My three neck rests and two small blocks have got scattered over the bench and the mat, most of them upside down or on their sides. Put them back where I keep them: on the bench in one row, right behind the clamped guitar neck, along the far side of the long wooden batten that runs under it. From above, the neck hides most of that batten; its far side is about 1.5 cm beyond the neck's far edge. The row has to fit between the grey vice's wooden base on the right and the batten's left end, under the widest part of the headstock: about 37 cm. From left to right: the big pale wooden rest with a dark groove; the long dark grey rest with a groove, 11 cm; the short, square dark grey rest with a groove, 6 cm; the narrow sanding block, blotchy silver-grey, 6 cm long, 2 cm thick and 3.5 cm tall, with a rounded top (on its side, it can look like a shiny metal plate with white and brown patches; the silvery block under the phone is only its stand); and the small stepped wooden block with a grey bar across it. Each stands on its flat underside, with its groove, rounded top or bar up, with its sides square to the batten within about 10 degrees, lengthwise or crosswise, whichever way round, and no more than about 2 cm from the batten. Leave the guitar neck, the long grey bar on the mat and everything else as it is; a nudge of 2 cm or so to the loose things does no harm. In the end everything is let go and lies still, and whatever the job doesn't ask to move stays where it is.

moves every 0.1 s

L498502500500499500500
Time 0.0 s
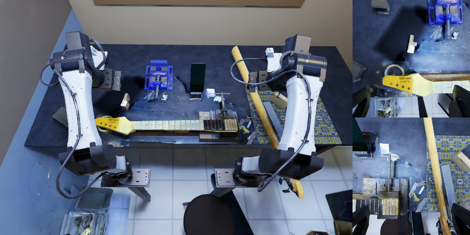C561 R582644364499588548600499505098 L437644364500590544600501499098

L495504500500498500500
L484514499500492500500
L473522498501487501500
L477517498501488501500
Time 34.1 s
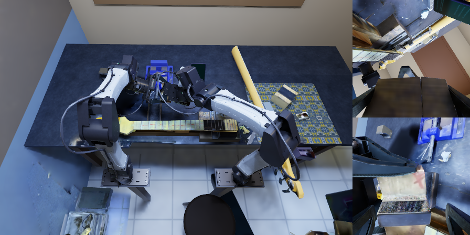C561 R492669371440566545579559518084 L494670374590544502522453585078

R498492504
R498492504501500502460
R499493503501500502460
R499494502501500501460
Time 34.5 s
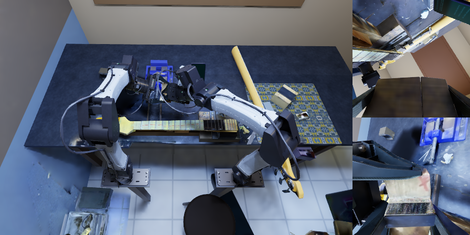C561 R492668371439565546578560519045 L494670374590544502522453585078

R499498501500500501480
R499498501500500501482
R499498501500500501482
R499498500500500501482
R499498500
R499498500
R499498500
R499498500
R499498500
R499498500
R499498500
R499498500
R499498500
R499498500
R499498501
R499498500
R499498500
R499498501
R500498501
R499498501
R499498500
R499498500
R500498501
R500498501
hold
R499498500
R499498500
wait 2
L500500500500501500520
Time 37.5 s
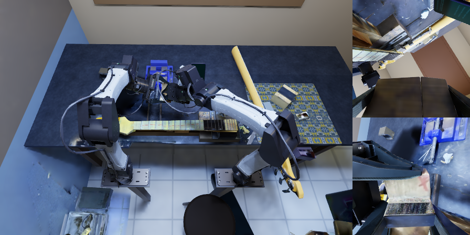C561 R492668371439565546578560519044 L494670374590544502521453586079

L499500500500501500520
R501500500500500499490 L496498500500500500517
R507510498498501495490 L493495501
R516520496494501489490 L480488501
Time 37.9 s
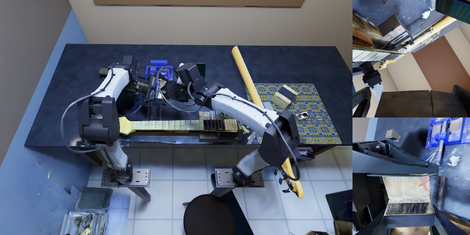C561 R490665372436562546575563520044 L493670374590544500522454586097

R522527495490501485490 L469482501
R530535494486501479490 L461482502503500502500
R536543492483501475490 L461486500504502503500
R540550488480500472490 L466496500508504508500
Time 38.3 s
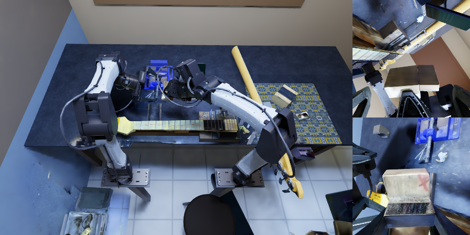C561 R494668373444572541582556514044 L482665377589546504522450584097

R543552485479500471490 L468505504512504512500
R545551484479500470490 L468511508516504516500
R547549483479499470490 L466513513519504518500
R548547482479499470490 L463514517521504519500
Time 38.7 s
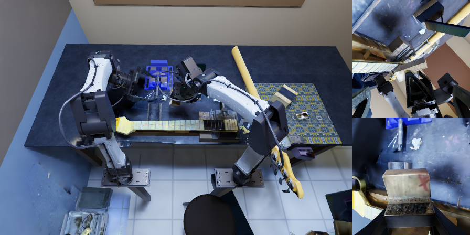C561 R502678372460587529591540506044 L473667379582556508532443576097

R549546481478499469490 L462514521523503519500
R549545479478499469490 L461514523524503520500
R550543478478499469490 L461514524525503520500
R548538477479499471490 L461513523525503521500
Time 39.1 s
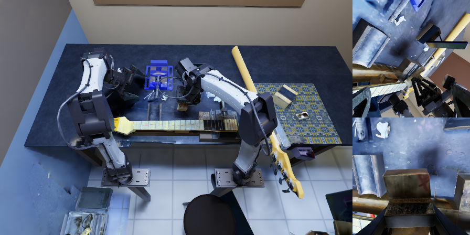C561 R510687372477596517597523501044 L465671384573566517542436564097

R545532478481499474490 L461513522525503521500
R537528480484498479490 L461511522526503521500
R531526481487498483490 L460508523527503522500
R525531482489498486490 L460505524528503522500
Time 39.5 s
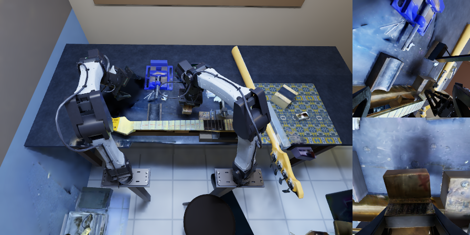C561 R515694372490599508599511499044 L454678390561574530556434549097

R522536484490498487490 L459504525528503522500
R521536483491498488490 L459503526529503523500
R521534483491498488490 L458502527529503523500
R521525483492498489490 L458501528530503523500
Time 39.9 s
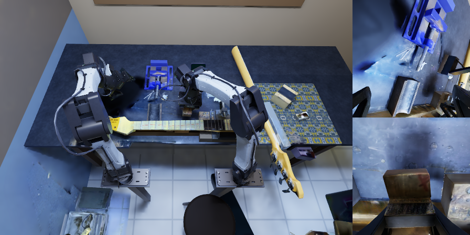C561 R516699372491599506600509499044 L444683394549576544569436534097

R520518484492498489490 L457498530530503523500
R521517482492498489490 L457497531530503524500
R522517481491498489490 L457495531531503524500
R522516481491498489490 L457495531531503524500
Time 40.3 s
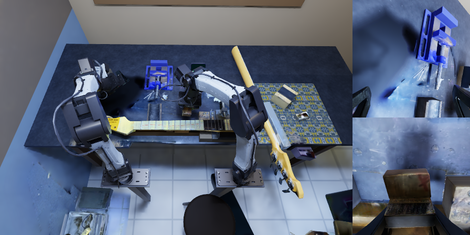C561 R515700372491599507600509499044 L434688400537572558580444519097

R522516481491498489490 L457495531531502524500
R520514481491498490490 L456493532531502525500
R516509484493499492490 L456495533531502525500
R511504489495499495490 L456497533530502524500
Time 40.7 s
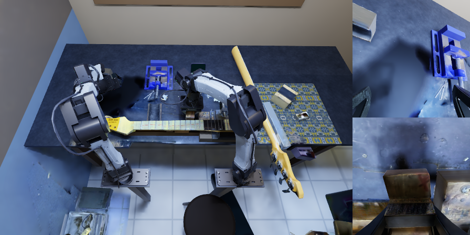C561 R520704369499600501600501500044 L424691406527563573590457505097

R506500494498500497490 L456499531530502524500
R502499497 L456497530530502524500
R500499499 L457493530531503524500
L459490530531503524500
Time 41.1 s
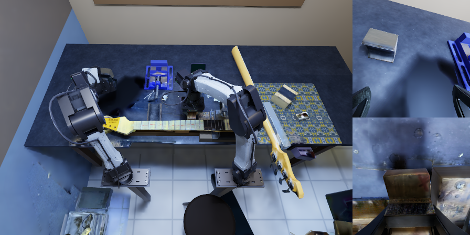C561 R521704368501600499600499501044 L413697412517551584596473496097

L461488528531504525500
L467486524528503522500
L472485520525503520500
L480488520520502515500
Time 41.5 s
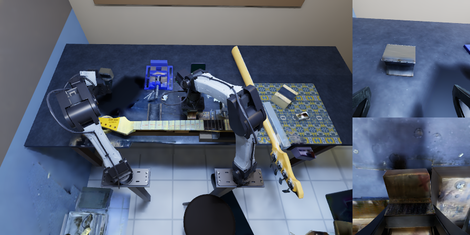C561 R521704368501600499600499501044 L405701418513538592599489490097

L486492521516501512500
L489489517513501509500
L490491516511500508500
L490491515509499507500
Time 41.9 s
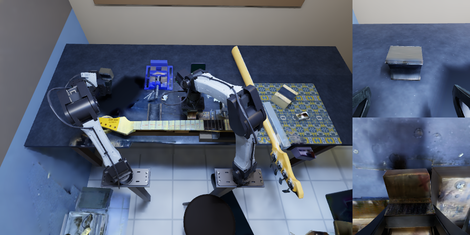C561 R521704368501600499600499501044 L403705420512534593599493489097

L491494516508499506500
L493496514507499505500
L494496513507499505500
L494494512507499505500
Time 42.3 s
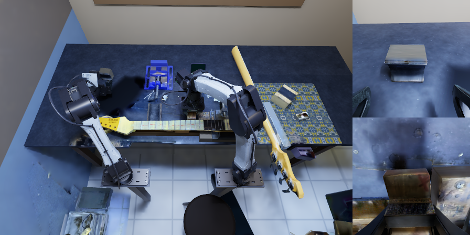C561 R521704368501600499600499500044 L402708423513532594599495489097

L493492511507498505500
L493491511506498505500
L493492511506498505500
L493492511506498505500
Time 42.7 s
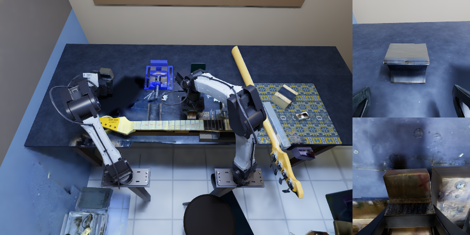C561 R521704368501600500600499500044 L402709425512532594599495489097

L494492509506498505500
L494490507506498504500
L494488507506498504500
L493487506506498504500
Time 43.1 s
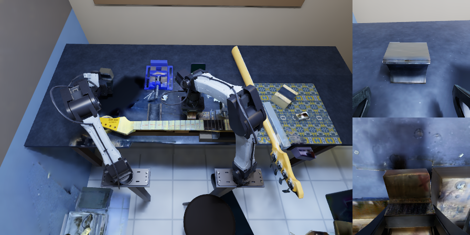C561 R521704368501600500600499500044 L402710425512532594599496489097

L493488506506498504500
L494489505505499504500
L496492504504499503500
L498496502
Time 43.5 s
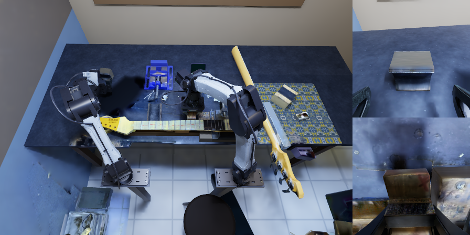C561 R521704368501600500600499500044 L401707427510528596600500490097

hold
hold
L500502499
L500502499
L501502499
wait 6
R500503501 L502500503499501499500
R501505502500501501490 L504500506498502499500
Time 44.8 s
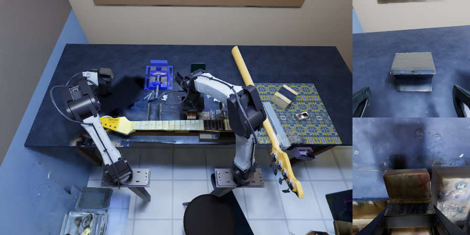C561 R521704368501600500600499500044 L400707427509527596600501490097

R501512501 L505500510498503499500
R501519499 L506500514498503499500
R502525497 L506502514499503499500
R501527497 L506505513498502498500
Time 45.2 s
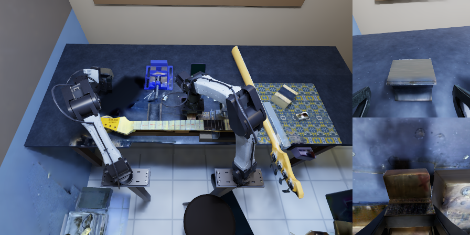C561 R521708368500600501600500500044 L401706431511527596599501488097

R500527499 L504506513
R500528499 L503505513
R500525499 L502503514
R500522499 L502504514
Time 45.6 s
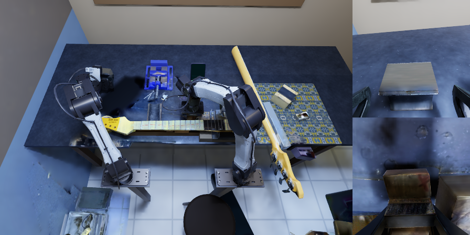C561 R521713368500600501600500500044 L402708435513528595599501487097

R500518499 L502504513
R500515499 L502504513
R501513497 L501503511
R502512496 L500502511
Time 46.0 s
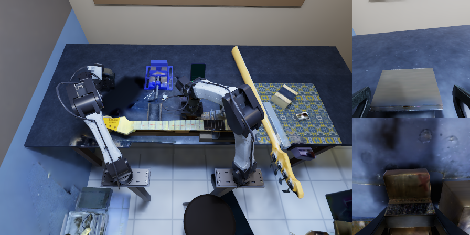C561 R521715368499600502600501500044 L403709439513528595599501486097

R502511495 L500502507
R503511495 L499501504
R503511495497500499490 L500501502
R502509495
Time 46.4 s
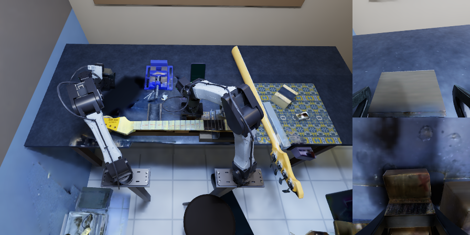C561 R521716368500600501600500500044 L403710439513528595599501486097

R502505497498500500514 L499500502
R501502499499500500509
R501498499500500500507 L500500502500499498482
R501494500 L500500501500500499482
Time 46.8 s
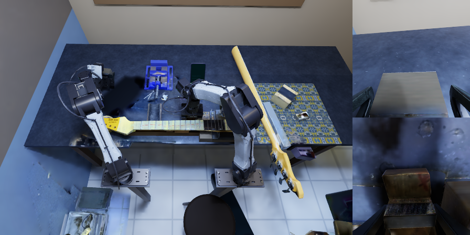C561 R521717367500600500600500500053 L403709440512529595599500487090

R501479500 L501501500500500500460
R501464500 L500500500500500500461
R500463501 L500499501500500500474
R501452504 L500496500500500500482
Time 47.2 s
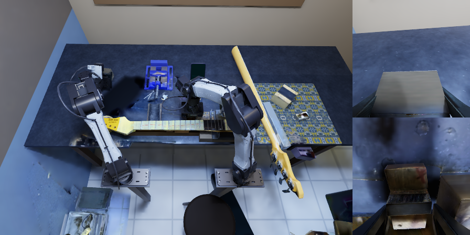C561 R521713367501600498600499500053 L403710440512529595599499487060

R505446502503501500500 L500493500500500500482
R506448501 L500492500500500500482
R522448504505505498500 L500481500
R538452504507508495500 L501469500
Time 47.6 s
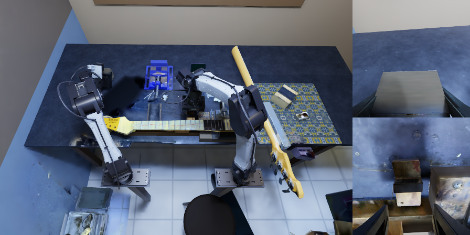C561 R523702368500600500600500497053 L403710440512530595599499487060

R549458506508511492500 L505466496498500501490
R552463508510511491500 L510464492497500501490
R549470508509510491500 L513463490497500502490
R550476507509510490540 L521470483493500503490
